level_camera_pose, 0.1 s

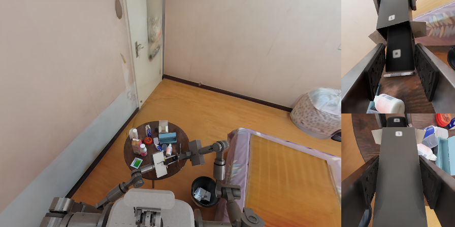R 139 1112 623, -55 80 24, -14 -38 91, 37. L 62 1140 617, 84 25 48, 23 65 -73, 31. Camera 1858, 2 72 69, 100 -3 0
R535778406445580524486462591037 L516785404584525548523565427031

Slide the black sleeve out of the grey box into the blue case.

R537777406445580524485462591032 L513786404584525548523565427025
